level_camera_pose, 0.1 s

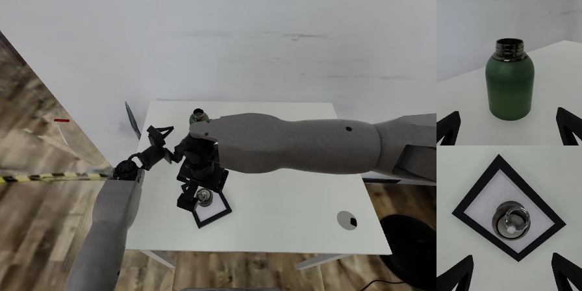R -40 565 256, -1 100 0, -94 -1 34, 75. L -137 610 465, 67 5 74, 74 0 -68, 89. Camera 681, 0 82 57, 100 0 0
R490641314499600500406499534075 L466653366567505574574500432089

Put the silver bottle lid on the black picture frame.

done
